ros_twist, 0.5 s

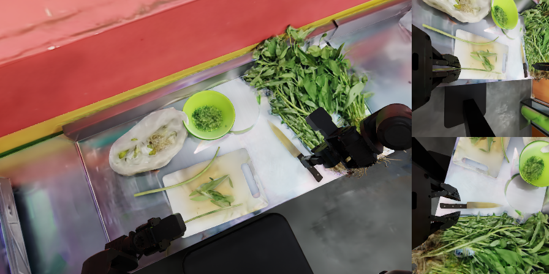R 309 -294 70, 16 4 -99, 24 -97 0, 35. L 278 166 65, 0 -48 -88, -100 -1 0, 4. Camera 266 94 970, 25 -12 -96, -40 -92 1

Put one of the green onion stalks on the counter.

right_twist: {linear: {x: 0.000, y: 0.000, z: 0.000}, angular: {x: 0.00, y: 0.00, z: 0.00}}
right_gripper: {position: 0.035}
left_twist: {linear: {x: 0.000, y: 0.000, z: 0.055}, angular: {x: 0.00, y: 0.00, z: 0.00}}
left_gripper: {position: 0.001}
